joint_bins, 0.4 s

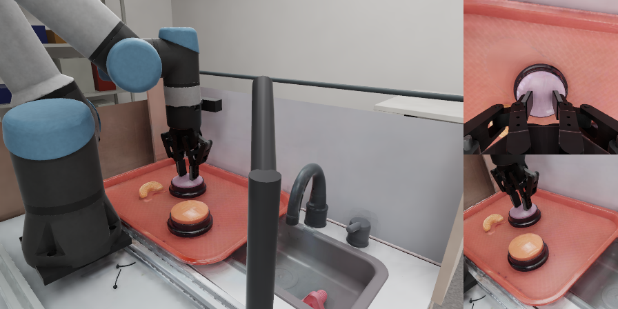R joints -204 -111 155 -135 -90 -35, 264 28 118, 1 0 -100, 19 -98 0, 28. Camera -123 -502 404, 66 66 -36, 71 -71 0

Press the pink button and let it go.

139 99 123 164 125 139 134
